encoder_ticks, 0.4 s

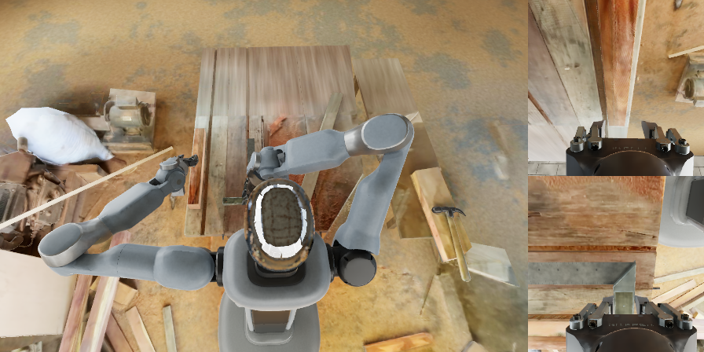R joints -110 -74 86 118 -72 37 9, 303 97 165, 0 35 -94, -100 0 0, 29. L joints -50 -7 94 -122 70 -18 40, 534 332 148, 75 -1 -66, 1 100 0, 52. Camera -161 38 1205, 48 -2 -88, -4 -100 1
800,1203,3030,3387,1233,2466,2156,29,1482,1964,3114,664,2845,1846,2506,52

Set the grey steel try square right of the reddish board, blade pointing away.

647,1131,2945,3330,1138,2372,2094,0,1482,1964,3114,664,2845,1846,2506,52
